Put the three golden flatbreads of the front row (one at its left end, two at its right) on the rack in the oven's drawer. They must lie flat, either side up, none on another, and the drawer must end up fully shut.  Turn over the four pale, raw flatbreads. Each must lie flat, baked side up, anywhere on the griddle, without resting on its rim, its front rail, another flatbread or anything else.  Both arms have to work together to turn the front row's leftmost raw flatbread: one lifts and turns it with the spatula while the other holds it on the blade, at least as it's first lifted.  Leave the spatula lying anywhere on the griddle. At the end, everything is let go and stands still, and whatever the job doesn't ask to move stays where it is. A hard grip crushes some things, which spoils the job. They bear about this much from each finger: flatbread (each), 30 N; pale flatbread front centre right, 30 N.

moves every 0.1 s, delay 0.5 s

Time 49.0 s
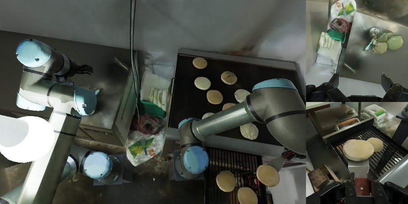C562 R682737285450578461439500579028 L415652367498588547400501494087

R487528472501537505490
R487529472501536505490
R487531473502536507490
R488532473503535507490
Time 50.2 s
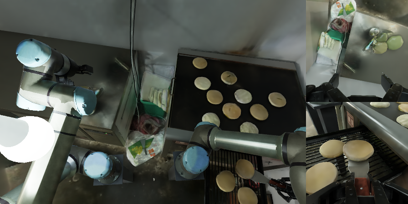C562 R669765256445570546564500577028 L415652367498588547400501494087

R524490481494500492490
R530494476497500496490
R536496471500500501490
R534496472501500502490
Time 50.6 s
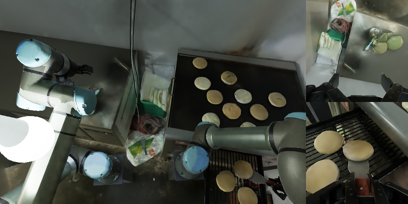C562 R667761258466590529564500577028 L415652367498588547400501494087

R524490480506500508490
R512485489511500513490
R503486497511500513490
R501490498509500510490
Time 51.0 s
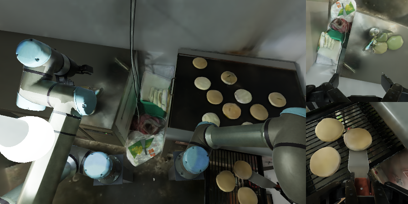C562 R677757249473593523564500577028 L415652367498588547400501494087

R500496500504500505490
R500499500502500503490
R499502501
hold
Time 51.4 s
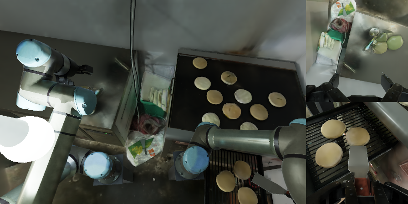C562 R683752244462587533565500576028 L415652367498588547400501494087

hold
hold
hold
hold
